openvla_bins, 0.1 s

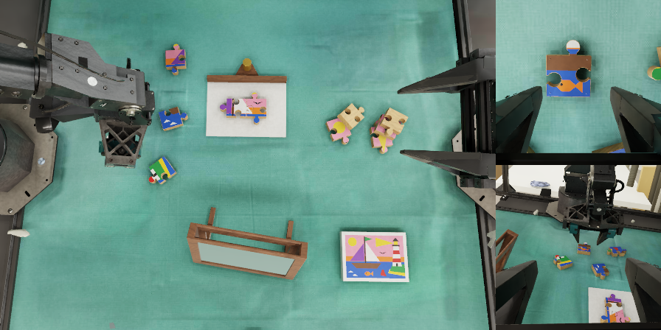R 188 -50 412, -100 2 5, -2 -100 3, 65. L -223 -60 640, -37 16 91, 1 -98 17, 49. Camera 664, 0 -19 -98

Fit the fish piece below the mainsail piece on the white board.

128 128 128 128 128 128 255 128 128 128 128 128 128 194
